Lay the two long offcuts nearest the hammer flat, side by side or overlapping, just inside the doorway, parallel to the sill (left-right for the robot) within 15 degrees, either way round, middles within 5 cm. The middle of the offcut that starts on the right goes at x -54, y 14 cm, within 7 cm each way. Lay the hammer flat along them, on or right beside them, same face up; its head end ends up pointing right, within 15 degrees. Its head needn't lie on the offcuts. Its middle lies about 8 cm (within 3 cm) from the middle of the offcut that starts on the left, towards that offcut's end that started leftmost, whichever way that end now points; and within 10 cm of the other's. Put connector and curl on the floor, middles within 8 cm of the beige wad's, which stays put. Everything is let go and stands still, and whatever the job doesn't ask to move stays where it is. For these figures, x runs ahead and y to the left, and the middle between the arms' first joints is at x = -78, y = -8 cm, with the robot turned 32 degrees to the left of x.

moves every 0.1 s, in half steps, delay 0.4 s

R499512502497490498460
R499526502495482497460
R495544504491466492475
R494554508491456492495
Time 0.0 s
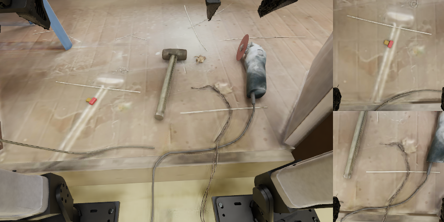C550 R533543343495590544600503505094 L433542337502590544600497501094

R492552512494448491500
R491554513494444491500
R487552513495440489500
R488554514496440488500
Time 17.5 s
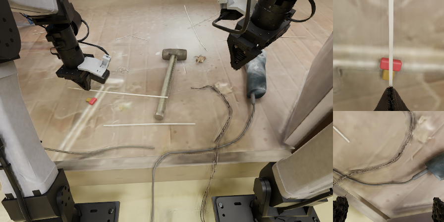C550 R547569347490599512574499568079 L433604360501600496481496402002

R508488491497502508500 L571474459531480487500
R501490491499502509500 L571474459529478486500
R496492492500500507500 L570476458529478486500
R496494492500500507500 L567480461526478486500
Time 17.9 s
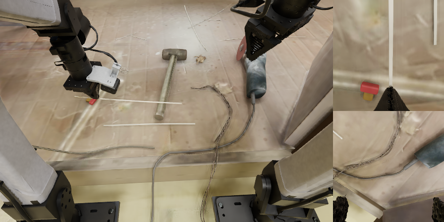C550 R554564347490598514578499563079 L443603349503600503485504401002

R496494495500500507500 L561484464523478487500
R496494495500500507500 L551486471522478488500
R496494495500500507500 L538486482521480490500
R496492495503500507500 L525496495513482495500
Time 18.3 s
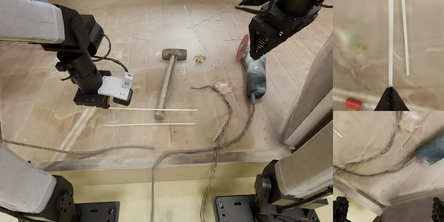C550 R555564346489599513578500562079 L453602338505599511490511401002

R496492495503500507500 L515502503509484497500
R498492496 L510510507506486499500
R498492496 L507514504503488499500
R498492496 L507516504501490498500
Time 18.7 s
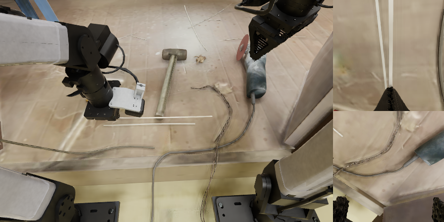C550 R555564346489599512578501562079 L461603330507599514494515401002

R496492495 L506514506501490498500
R496492495 L504514508501492498500
R498492496 L504514508501494498500
R498492496 L505508511504494498500
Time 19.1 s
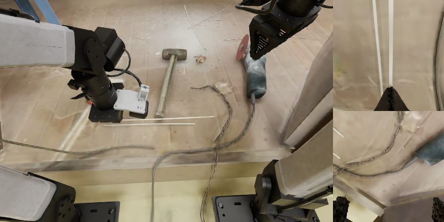C550 R555564346488598513578501562079 L462604329505599513497513401002

R498492496 L505500513507494497500
R498492496 L505494513509494497500
R498492496 L505492513511494495500
R499494497 L505492513511494495500
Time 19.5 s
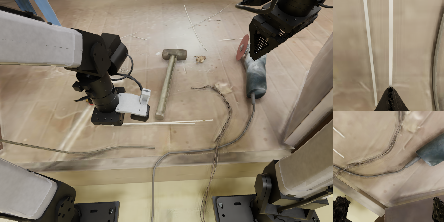C550 R555564346487598512578502562079 L462608329503600508498508400002

R499494497 L507492514511494495500
R499494497 L505492513511494495500
R499494497 L505492513509494497500
R499494497 L505492513509494497500
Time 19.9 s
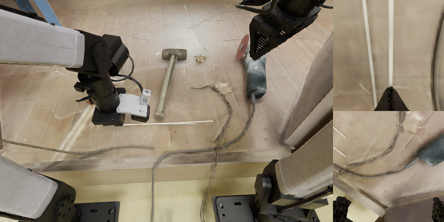C550 R555564346487598512578503562079 L462608329503600508498508400002

R499494497 L505492513509494497500
R498494499 L505492513509494497500
R500498500 L505492513509494497500
L505492511509494497500
L504492508508496496500
L502494504507498497500
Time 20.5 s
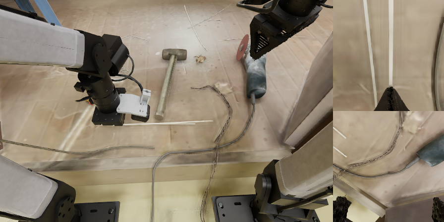C550 R555563346486598513578503562079 L462608329503600508498508400002

L502494501
L500494500
L500494500
L501494498
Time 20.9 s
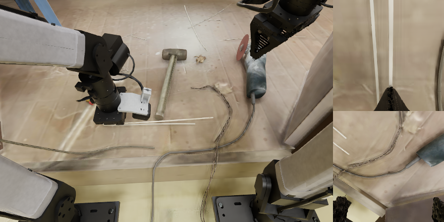C550 R555563346486598513578502562079 L463608330504599510501510400002

L499494497
L499494497
L498494499
L498494499
L498494499
L500510500497500501500
L499524502492498502500
L498538503488498504500
L498548503482496505500
L500538507485496504500
L499528512491496503500
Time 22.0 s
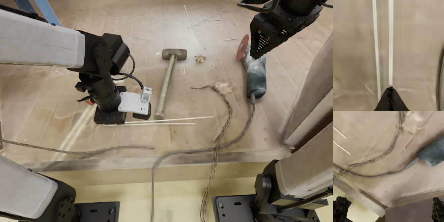C550 R555563346486598513578502562079 L463608330504599510501510400002

L502518516494498501500
L502516516494498501500
L501510513496498502516
L501506513497498501516
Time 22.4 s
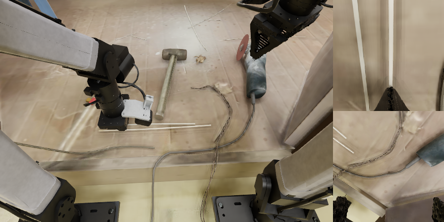C550 R555563346486598513578502562079 L463616329501600500501500400002

L501506506497500501512
L499504504
L499504504
L499506504
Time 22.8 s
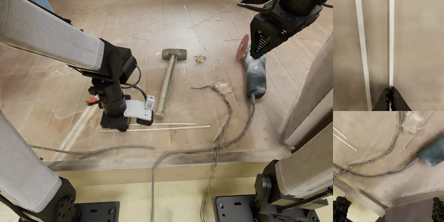C550 R555563346486598513578502562079 L463618331500600498502498400010

L499484504507500497500
L499462504516500494500
L498430506528498490500
L498406506538498487500
L481416514530482484500
L466438515516468484500
L452466518500456483500
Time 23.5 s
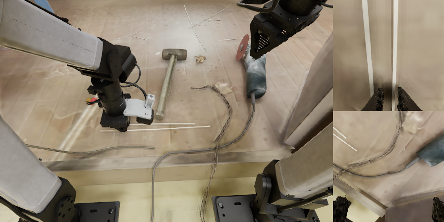C550 R555563346486598513578502562079 L463615331501600503502503400016

L453474519493452481500
L459468528497452476540
L463470533498452474540
L463478530498450474522
